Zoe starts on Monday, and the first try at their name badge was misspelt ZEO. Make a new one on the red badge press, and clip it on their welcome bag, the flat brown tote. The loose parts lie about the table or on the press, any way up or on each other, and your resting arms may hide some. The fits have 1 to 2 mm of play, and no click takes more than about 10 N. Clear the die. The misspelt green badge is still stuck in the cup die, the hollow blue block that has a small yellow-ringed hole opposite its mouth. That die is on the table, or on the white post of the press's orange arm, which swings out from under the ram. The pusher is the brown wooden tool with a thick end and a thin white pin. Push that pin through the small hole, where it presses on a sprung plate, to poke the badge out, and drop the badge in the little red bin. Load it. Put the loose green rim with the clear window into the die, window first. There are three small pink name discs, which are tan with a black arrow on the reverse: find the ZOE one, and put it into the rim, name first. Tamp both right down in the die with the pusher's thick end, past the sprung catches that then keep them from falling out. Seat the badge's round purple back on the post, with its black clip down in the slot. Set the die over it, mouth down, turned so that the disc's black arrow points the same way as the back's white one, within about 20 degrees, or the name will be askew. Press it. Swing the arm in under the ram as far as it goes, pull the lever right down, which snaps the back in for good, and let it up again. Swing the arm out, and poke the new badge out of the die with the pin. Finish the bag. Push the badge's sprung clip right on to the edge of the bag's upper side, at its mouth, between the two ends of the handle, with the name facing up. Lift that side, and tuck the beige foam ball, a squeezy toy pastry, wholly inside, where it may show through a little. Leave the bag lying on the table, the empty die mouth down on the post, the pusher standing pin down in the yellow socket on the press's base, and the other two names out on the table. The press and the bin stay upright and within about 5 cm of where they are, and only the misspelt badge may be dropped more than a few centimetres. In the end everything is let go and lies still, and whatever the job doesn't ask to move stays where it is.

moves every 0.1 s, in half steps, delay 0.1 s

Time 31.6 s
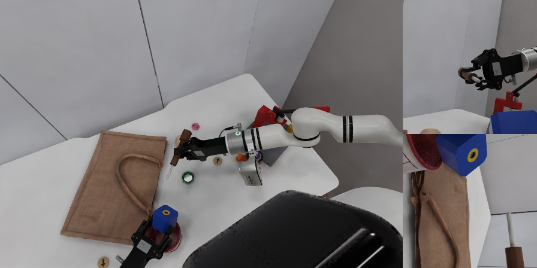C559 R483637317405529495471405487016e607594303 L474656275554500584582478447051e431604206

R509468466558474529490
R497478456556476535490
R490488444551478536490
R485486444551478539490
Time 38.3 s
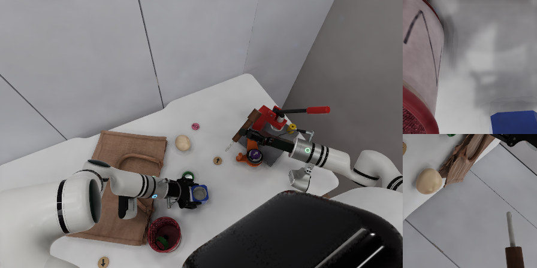C559 R527639334407501538473427437017e618606263 L497682300566575510486499599051e455575265

L503522492
L501516494
L500510496
L499504497
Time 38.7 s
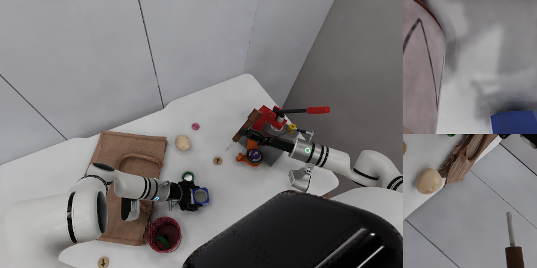C559 R527639334407501538473427437017e618606263 L497685299566575510486500599051e455579264

L498502496
hold
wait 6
L500500500500500500514
L500500500500500500509
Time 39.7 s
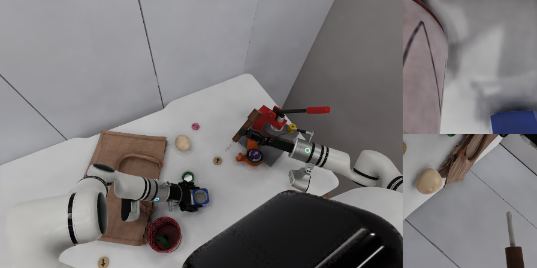C559 R527639334407501538473427437017e618606263 L497685299566575509486500599054e455579263

L500500500500500500507
hold
hold
hold
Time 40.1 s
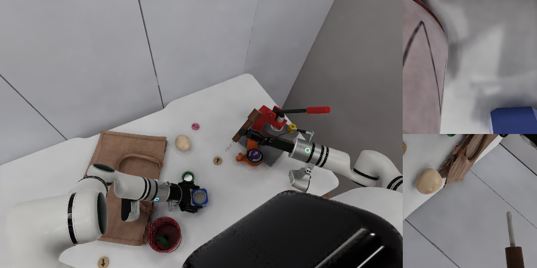C559 R527639334407501538473427437017e618606263 L497685299566575509486500599058e455577264

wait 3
L489490498
L480478497
L468458502499492502500
L463446503496486502500
L486458515488460511500
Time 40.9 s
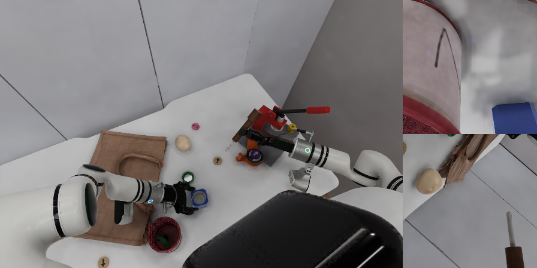C559 R527639334407501538473427437017e618606263 L491679296565575510482503598058e454569266

L517476522482436517500
L527482524477428519500
L516486531478426520500
L506484539481426519500
